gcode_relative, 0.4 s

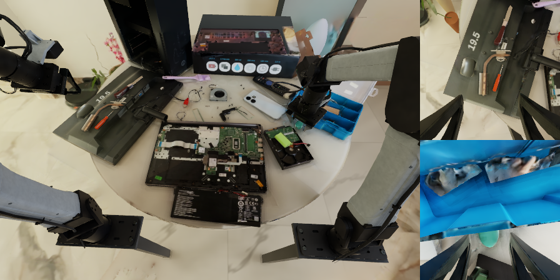R 372 -287 19, 10 -10 -99, -70 -72 0, 51. L 323 433 209, 49 -4 -87, -8 -100 0, 71. Camera -77 -2 556, 57 5 -82, 5 -100 -3

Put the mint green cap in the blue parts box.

T1 G91 G1 X-1.4 Y0.7 Z-3.4 A0.0 B0.3 C0.1 S52.2
T2 G91 G1 X0.0 Y0.0 Z0.0 A0.0 B0.0 C0.0 S70.5
